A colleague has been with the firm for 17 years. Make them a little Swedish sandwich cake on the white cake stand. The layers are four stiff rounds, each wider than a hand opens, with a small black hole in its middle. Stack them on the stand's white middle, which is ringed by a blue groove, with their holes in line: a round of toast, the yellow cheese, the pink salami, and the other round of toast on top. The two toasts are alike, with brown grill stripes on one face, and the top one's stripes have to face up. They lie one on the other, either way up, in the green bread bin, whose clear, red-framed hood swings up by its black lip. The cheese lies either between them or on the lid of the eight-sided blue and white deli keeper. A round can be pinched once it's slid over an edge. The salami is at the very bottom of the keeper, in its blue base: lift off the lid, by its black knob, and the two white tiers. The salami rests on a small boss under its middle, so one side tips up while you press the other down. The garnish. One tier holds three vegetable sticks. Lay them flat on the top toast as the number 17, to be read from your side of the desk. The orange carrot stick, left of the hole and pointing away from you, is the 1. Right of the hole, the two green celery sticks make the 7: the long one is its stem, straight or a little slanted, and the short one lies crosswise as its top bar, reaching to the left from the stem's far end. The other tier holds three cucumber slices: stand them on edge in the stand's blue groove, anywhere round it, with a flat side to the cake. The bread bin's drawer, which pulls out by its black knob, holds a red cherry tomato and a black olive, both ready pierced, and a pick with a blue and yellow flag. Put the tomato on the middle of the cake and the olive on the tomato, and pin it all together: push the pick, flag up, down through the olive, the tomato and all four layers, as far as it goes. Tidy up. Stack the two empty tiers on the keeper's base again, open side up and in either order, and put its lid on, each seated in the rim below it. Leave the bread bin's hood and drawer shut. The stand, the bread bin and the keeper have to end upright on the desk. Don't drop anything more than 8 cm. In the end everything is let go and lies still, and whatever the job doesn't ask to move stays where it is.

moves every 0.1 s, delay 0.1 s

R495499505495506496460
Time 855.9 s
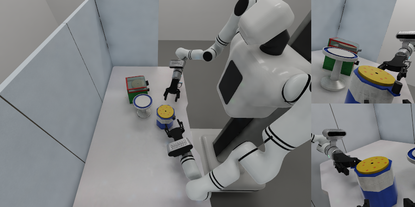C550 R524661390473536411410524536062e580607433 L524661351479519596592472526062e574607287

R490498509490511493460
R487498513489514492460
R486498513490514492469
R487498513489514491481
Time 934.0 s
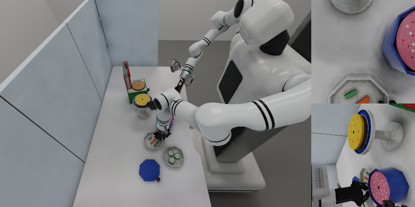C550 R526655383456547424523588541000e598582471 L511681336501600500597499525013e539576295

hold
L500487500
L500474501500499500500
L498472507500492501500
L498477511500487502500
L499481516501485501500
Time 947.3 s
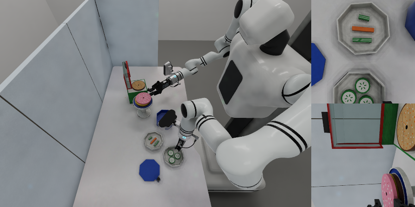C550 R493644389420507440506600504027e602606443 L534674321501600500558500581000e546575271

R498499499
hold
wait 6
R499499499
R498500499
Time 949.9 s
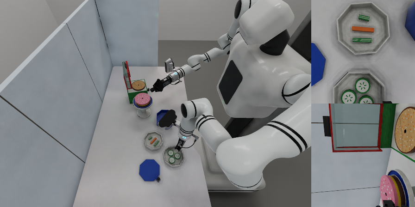C550 R493643392418517445515599508000e606602449 L534674321501600500558500581000e546575271

R477506516507507487500
R473508520508508485500
R471507522509508486500
R471506523509508486500
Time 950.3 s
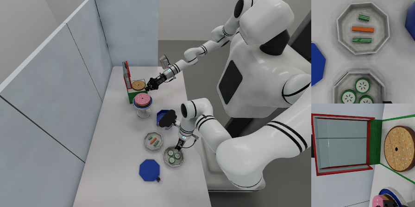C550 R484646398418537456536593513000e595595459 L534674321501600500558500581000e546575271

R471505521508507486500
R469504522509507486500
R479500514506505492500
R481497511505504494500
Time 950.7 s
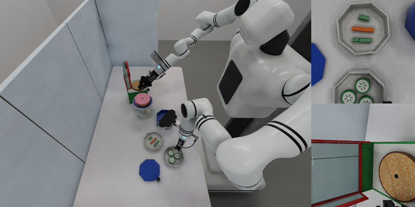C550 R473650406424557469555582517000e572580466 L533674321501600500558500581000e546575271

R484505512504505490500
R479500514505505491500
R487498507503503496500
R490498506502502497500
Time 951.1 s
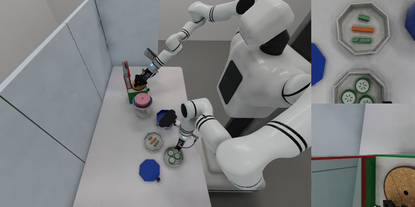C550 R467651410430567477565574518000e558570463 L533674321501600500558500581000e546575271

R492503508502503495500
R489500507503503496500
R492500504502502497500
R494500504502502497500
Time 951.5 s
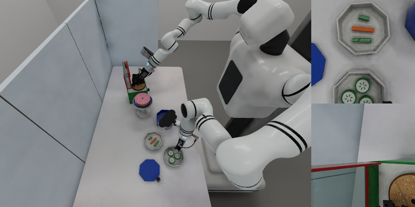C550 R464652412433572482570569517000e552565460 L533674321501600500558500581000e546575271

R495501505501502497500
R495500504501501497500
R495501505501501497500
R494499504501502498500
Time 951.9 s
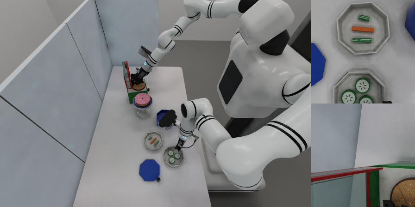C550 R462652414436575485573566517000e549562458 L533674321501600500558500581000e546575271

R497499503
R499501501
R501502501
hold
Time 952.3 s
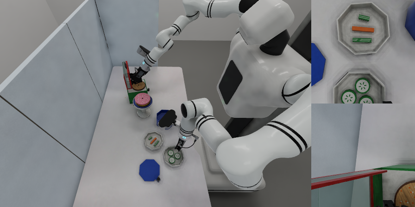C550 R460652414437576486574565517000e547560456 L533674321501600500558500581000e546575271

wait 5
R497505500
R494510499
R496509497
R499505496
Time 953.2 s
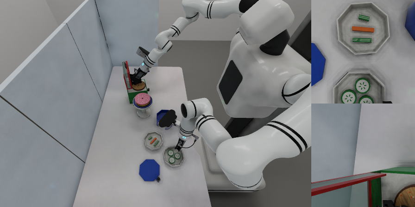C550 R459655415437576487575565517000e547561455 L533674321501600500558500581000e546575271

R502502499
R505501501
R511500503
R515500506
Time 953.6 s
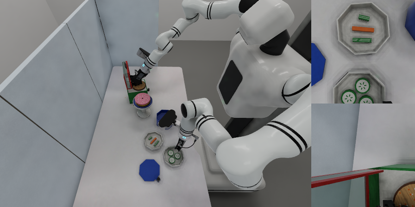C550 R461655414437576486574565517000e547563455 L533674321501600500558500581000e546575271

R515501507
R513502507
R508501505
R504501503
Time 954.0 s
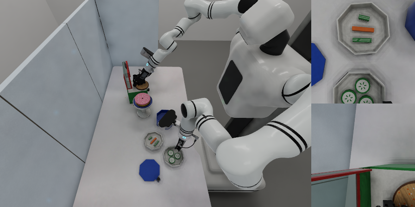C550 R466655415437576486574565517000e551563459 L533674321501600500558500581000e546575271

R501488502
R499476502
R496480502
R497492502e502499502
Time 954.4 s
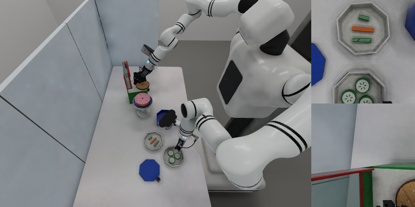C550 R466650416437576486575564517000e551560461 L533674321501600500558500581000e546575271

hold
hold
hold
hold
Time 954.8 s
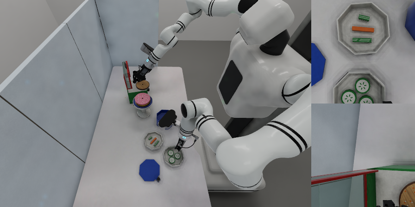C550 R466649416437576486574565517000e554561462 L533674321501600500558500581000e546575271

hold
R514498502499499508525
R528497505497499515525
R539503513497500516519
R538503515497501517500
R539503512496501517500
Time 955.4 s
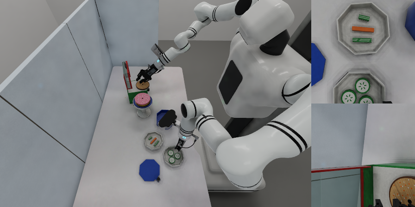C550 R475646417422560482558580515024e573575468 L533674321501600500558500581000e546575271

R540504510496501516500
R537505509496501515500
R534507508496501515500
R525517504496501514500
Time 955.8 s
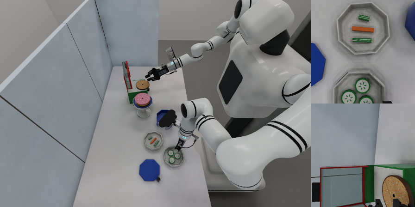C550 R488644422409536479535593511024e607594457 L533674321501600500558500581000e546575271

R518528497494501512500
R506523488491501511500
R498514489492501510500
R495507492496500507500e482505500
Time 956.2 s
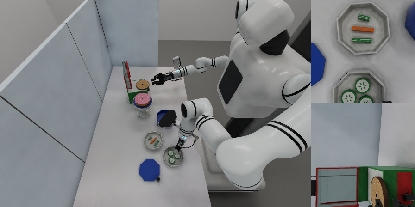C550 R494654423404520479519598507024e616608425 L533674321501600500558500581000e546575271

R492503495497499504500e488502510
R491502500
R493501501
R494499499
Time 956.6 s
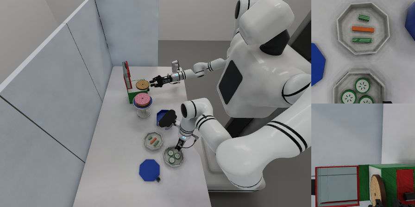C550 R491656421404514478514599503024e610609425 L533674321501600500558500581000e546575271

R494500500
R494500500
R494500500e497499510
R494500500e497499512
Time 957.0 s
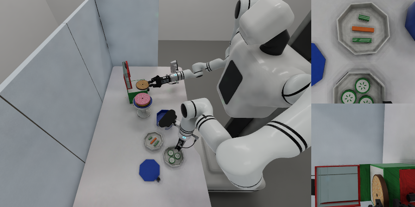C550 R489655420404514477513599504024e609610426 L533674321501600500558500581000e546575271

R494501502
R496501502
hold
hold
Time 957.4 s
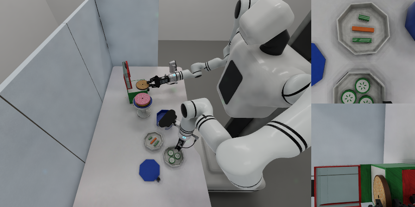C550 R487655420404514477513599503024e608609428 L533674321501600500558500581000e546575271

hold
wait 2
R500500501500500500476
R500500501500500500476
R500500500500500500487
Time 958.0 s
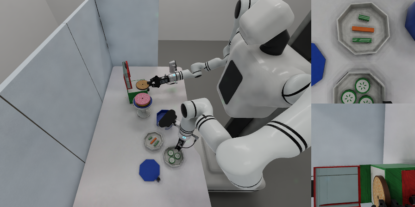C550 R487655420404514478514599503012e607609429 L533674321501600500558500581000e546575271

R501501500500500500490
R501501500500500500490
R500501500500500500490
hold
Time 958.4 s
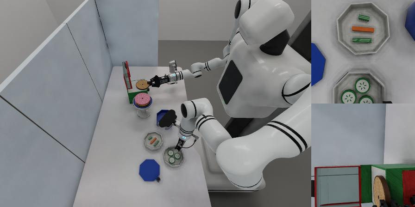C550 R487655420404514477513599504010e608609429 L533674321501600500558500581000e546575271

hold
R501487500
R501472500
R501464501
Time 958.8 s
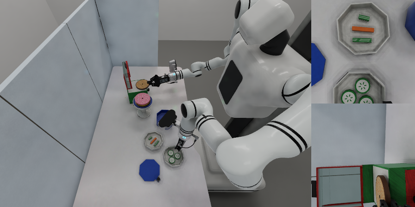C550 R487652420404514477514599503009e610609429 L533674321501600500558500581000e546575271

R502466503
R502480502523497505492
R501494501545494510492
R500499499549493511492
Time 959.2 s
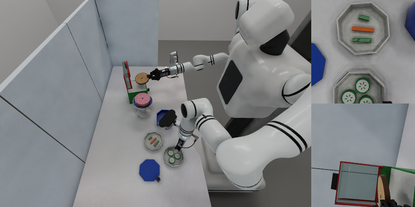C550 R487641421403514478508596527009e616607432 L533674321501600500558500581000e546575271

R500497496548492511492e500502492
R500497497549492511492e500501494
R500497497548492511492
R500497497548492512492
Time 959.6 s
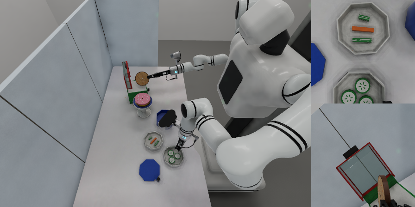C550 R487642421403515479489550586009e616608427 L533674321501600500558500581000e546575271

R500497496549492512492
R500498496548492511492e499501493
R500497496548492511492e500500496
R500497498548492511492
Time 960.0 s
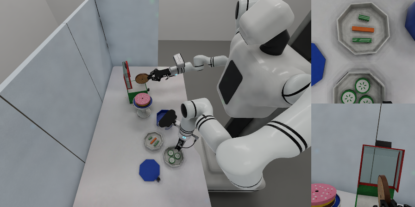C550 R487642421403515478475475594009e615609423 L533674321501600500558500581000e546575271

R500498498548493511492
R499497497549492512492
R499497497548492511492
R499498498549492511492
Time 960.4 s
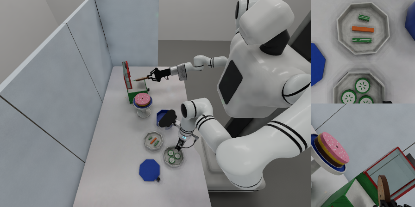C550 R488642421403515479478410538009e614609420 L533674321501600500558500581000e546575271

R500497497549492511492
R502496482526490508492
R505495467504487504492
R505495466499487503492e499498521
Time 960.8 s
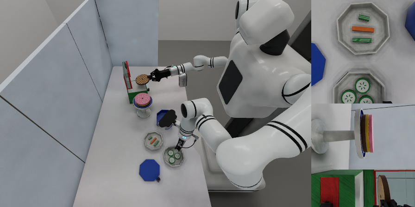C550 R488641417405514474487401496009e614609422 L533674321501600500558500581000e546575271

R505495468499487503492e497498525
R505496468499486502492
R505495469499487502492
R504494470499488503492
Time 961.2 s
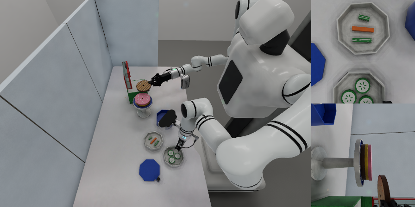C550 R490641404411511456490401495009e612608429 L533674321501600500558500581000e546575271

R504495473499490502492
R504495475499491502492e492498515
R503496481500492502492e493498515
R501500490500495501492
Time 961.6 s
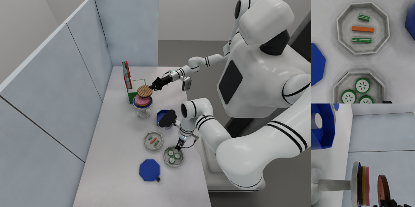C550 R492640393417508445493400495009e609608432 L533674321501600500558500581000e546575271

R501501490499496501492
R501501492499497501492
R500500495
R500502497e496499507
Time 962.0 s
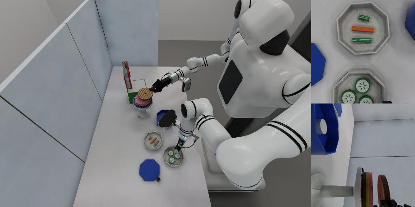C550 R493642391420508441494400494009e606608434 L533674321501600500558500581000e546575271

R500502498e495498508
R500503501
R500503499
R500502498
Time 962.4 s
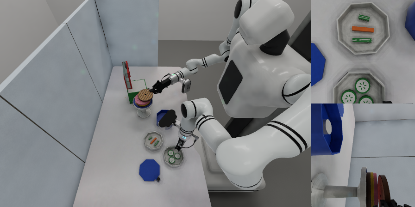C550 R493644391420508441494400494009e605608436 L533674321501600500558500581000e546575271

R499499497
R500498498
R500498499e498499506
R500498499e498499506
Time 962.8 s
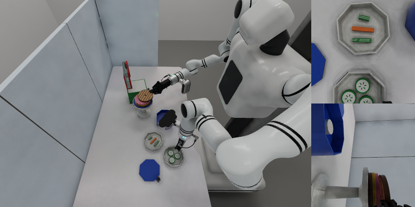C550 R493645390420508441494400495009e604608435 L533674321501600500558500581000e546575271

hold
R500498499
R500498498
hold
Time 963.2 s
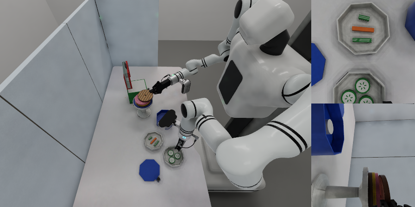C550 R493645390420508441494400495009e604608436 L533674321501600500558500581000e546575271

hold
hold
hold
hold
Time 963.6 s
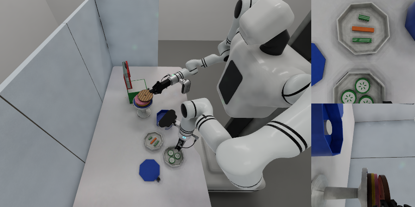C550 R493644390420507441495400495009e604608436 L533674321501600500558500581000e546575271

R500500500500500500529
R500500500500500500529
R500501500500500500523
R500501500500500500505
hold
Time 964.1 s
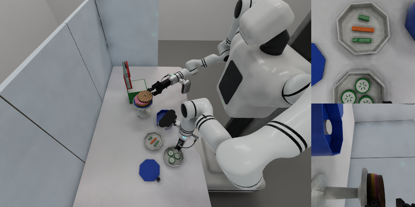C550 R493644390420507441495400495036e604608437 L533674321501600500558500581000e546575271

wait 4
R507500506
R515499511
R513500511
R507500505
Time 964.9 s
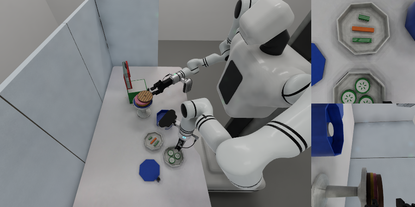C550 R496644392420507441495400495036e606607437 L533674321501600500558500581000e546575271

R503495501
R501491501
R500494500e503496510
R500498499e501497509
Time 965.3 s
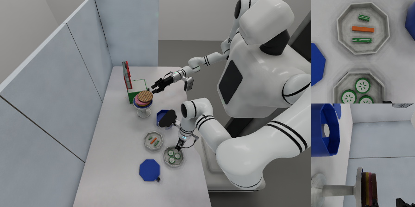C550 R497641393420507441495400496036e608607439 L533674321501600500558500581000e546575271

R496499499
R493499496
R494500495
R495501495
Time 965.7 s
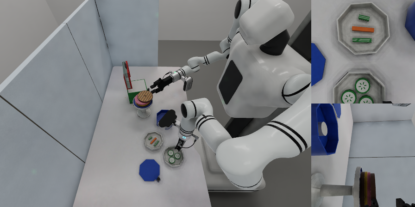C550 R495641392420507441495400495036e607606440 L533674321501600500558500581000e546575271

R496501496
R496500495
R496501495
R496500495
